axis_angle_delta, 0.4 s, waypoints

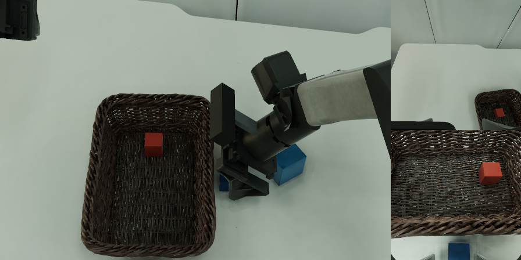R 325 -20 22, -7 64 -76, 100 10 -1, 61. L 337 298 307, 76 -2 -64, -2 -100 1, 74. Camera -220 -23 860, 60 8 -79, 13 -99 0

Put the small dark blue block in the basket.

right position: 0.4 1.0 -0.1; rotation: -0.35 -0.85 -0.39 1.0; gripper: 6.0
left rotation: -0.13 0.98 0.14 0.1
